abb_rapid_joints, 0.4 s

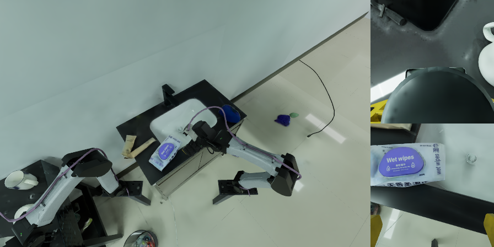R joints 53 71 57 -39 1 0, 200 -59 180, 38 47 -80, 79 -61 1, 94. L joints 143 78 61 -39 27 34, -228 582 177, -12 65 -75, 98 19 1, 39. Camera -166 -16 943, 53 -1 -85, -1 -100 1
T_ROB_R: MoveAbsJ [52.5,70.9,57.0,-39.1,0.6,0.3], vmax, fine, tool0;
T_ROB_R: g_MoveTo 94.4;
T_ROB_L: MoveAbsJ [143.0,78.3,60.8,-39.3,26.7,34.0], vmax, fine, tool0;
T_ROB_L: g_MoveTo 38.9;

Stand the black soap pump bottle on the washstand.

T_ROB_L: MoveAbsJ [142.8,78.0,60.5,-39.0,26.4,34.0], vmax, fine, tool0;
T_ROB_L: g_MoveTo 28.4;
